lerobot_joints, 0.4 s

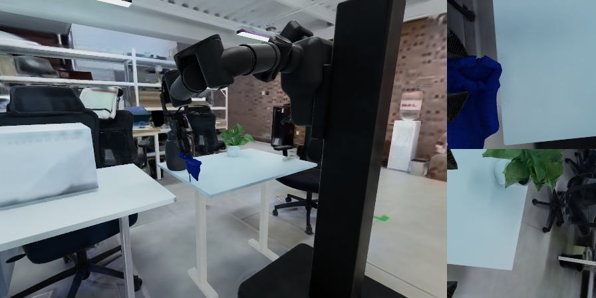R joints 25 -11 -32 -156 -2 71 42, 376 -332 220, 80 21 -56, 26 -96 2, 108. L joints 50 70 40 -116 -7 6 -79, 284 444 139, -1 -18 -98, -100 7 0, 38. Camera -569 879 354, 78 -59 -20, -60 -80 0
{"right_j1.pos": 25.1, "right_j2.pos": -11.3, "right_j3.pos": -31.6, "right_j4.pos": -156.0, "right_j5.pos": -2.3, "right_j6.pos": 70.5, "right_j7.pos": 42.3, "right_grip.pos": 100, "left_j1.pos": 49.5, "left_j2.pos": 70.0, "left_j3.pos": 39.7, "left_j4.pos": -116.1, "left_j5.pos": -7.2, "left_j6.pos": 5.7, "left_j7.pos": -79.2, "left_grip.pos": 35}

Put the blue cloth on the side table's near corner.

{"right_j1.pos": 25.1, "right_j2.pos": -11.3, "right_j3.pos": -31.6, "right_j4.pos": -156.0, "right_j5.pos": -2.3, "right_j6.pos": 70.5, "right_j7.pos": 42.3, "right_grip.pos": 100, "left_j1.pos": 51.6, "left_j2.pos": 69.4, "left_j3.pos": 44.3, "left_j4.pos": -106.2, "left_j5.pos": -13.5, "left_j6.pos": -11.8, "left_j7.pos": -80.5, "left_grip.pos": 15}
